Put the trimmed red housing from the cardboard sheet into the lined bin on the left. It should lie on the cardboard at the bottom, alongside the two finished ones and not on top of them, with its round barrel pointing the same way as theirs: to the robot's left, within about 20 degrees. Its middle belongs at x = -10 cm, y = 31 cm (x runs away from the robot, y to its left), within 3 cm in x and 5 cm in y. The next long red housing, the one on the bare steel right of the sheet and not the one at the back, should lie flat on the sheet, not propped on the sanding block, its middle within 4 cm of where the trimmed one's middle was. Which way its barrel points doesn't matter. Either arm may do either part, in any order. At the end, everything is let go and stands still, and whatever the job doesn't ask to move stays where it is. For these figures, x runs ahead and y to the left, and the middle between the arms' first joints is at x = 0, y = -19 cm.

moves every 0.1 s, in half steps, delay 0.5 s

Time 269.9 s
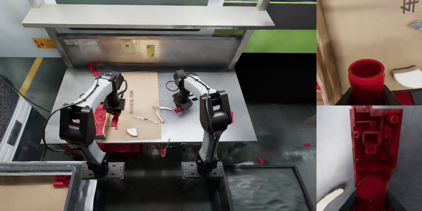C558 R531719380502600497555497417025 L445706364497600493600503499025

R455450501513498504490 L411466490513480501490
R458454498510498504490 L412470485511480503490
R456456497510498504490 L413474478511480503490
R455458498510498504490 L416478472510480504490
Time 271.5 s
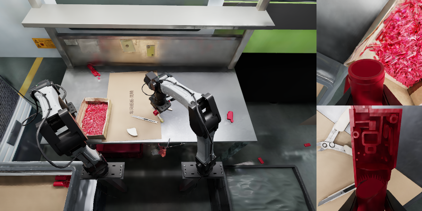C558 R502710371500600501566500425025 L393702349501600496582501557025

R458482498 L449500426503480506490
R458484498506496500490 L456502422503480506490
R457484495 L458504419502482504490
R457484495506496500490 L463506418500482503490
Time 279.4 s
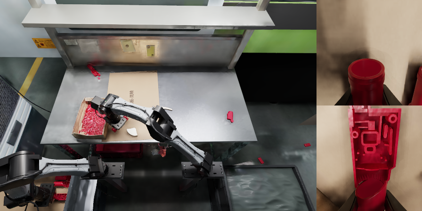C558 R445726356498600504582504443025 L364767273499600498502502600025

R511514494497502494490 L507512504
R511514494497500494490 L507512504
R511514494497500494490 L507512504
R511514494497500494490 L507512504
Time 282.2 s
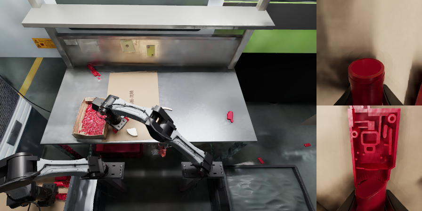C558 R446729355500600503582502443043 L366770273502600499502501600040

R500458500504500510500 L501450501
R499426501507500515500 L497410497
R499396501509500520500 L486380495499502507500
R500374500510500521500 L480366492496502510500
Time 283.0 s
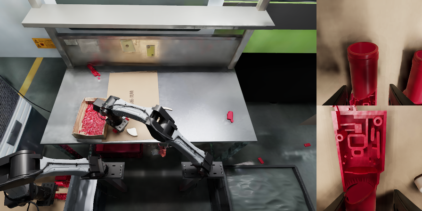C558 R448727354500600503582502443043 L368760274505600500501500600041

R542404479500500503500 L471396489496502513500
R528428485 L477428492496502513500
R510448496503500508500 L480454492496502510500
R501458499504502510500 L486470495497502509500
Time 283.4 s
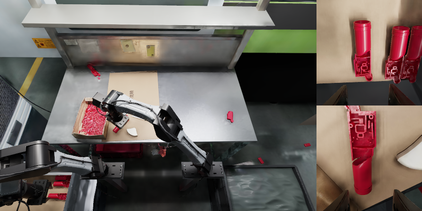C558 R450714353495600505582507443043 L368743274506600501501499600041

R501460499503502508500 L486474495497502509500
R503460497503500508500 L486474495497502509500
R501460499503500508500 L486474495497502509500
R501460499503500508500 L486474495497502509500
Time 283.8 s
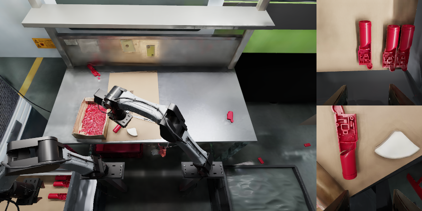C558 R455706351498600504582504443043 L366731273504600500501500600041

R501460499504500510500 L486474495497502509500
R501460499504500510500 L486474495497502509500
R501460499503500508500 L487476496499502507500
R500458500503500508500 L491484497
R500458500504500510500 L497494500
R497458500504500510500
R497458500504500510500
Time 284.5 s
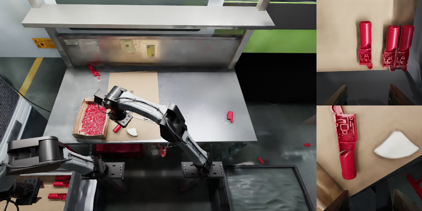C558 R456706350499600504582503443044 L366730273502600499501501600041

R497458500504500510500
R499458501504500510500
R497458500504500510500
R497458500504500510500
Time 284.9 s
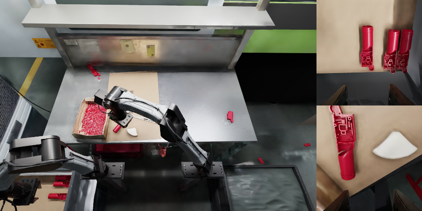C558 R456706350499600504582503443044 L364728273500600499501501600041

R497458500504500510500
R497458500504500510500
R497458500504500510500
R497460500504500510500
R496468502503500508500
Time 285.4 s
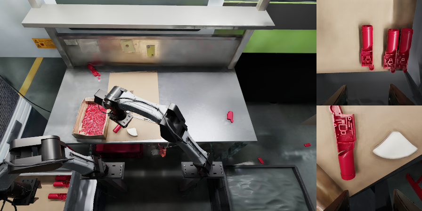C558 R456706350498600504582503443044 L365728273501600499502501600041

R496482502
R496492502
R496494502
R496492502
R496492502
R496494502
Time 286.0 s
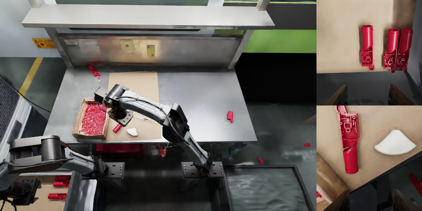C558 R456702350495600505582507443044 L365728273501600499502501600041

R496494502
R496494502
R496494502
R496494502
R496494502
R496494502
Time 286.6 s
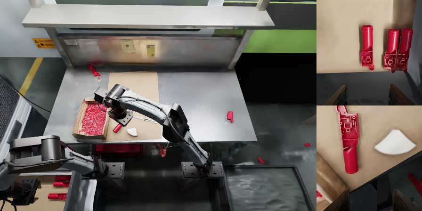C558 R456702350495600505582507443044 L365728273500600499502501600041

R496494502
R496494502
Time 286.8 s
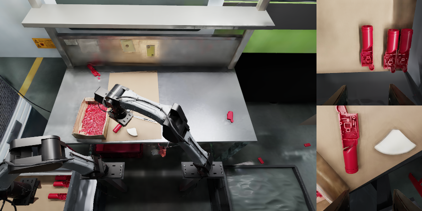C558 R456702350495600505582507443044 L365728273500600499502501600041

done
